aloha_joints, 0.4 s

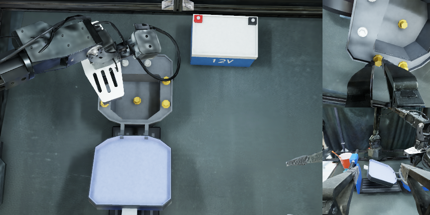R joints -1 -56 68 1 -15 -1, -1 -170 308, 1 100 4, 100 -1 1, 69. L joints 34 12 9 0 69 12, 219 145 106, 0 0 -100, -93 -35 0, 10. Camera 9 18 883, 19 1 -98, 2 -100 -1
[0.594, 0.203, 0.158, 0.002, 1.200, 0.212, 0.15, -0.021, -0.978, 1.187, 0.018, -0.266, -0.015, 0.99]

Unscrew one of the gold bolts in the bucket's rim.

[0.625, 0.193, 0.167, -0.016, 1.193, -0.949, 0.00, -0.021, -0.978, 1.187, 0.018, -0.266, -0.015, 0.99]
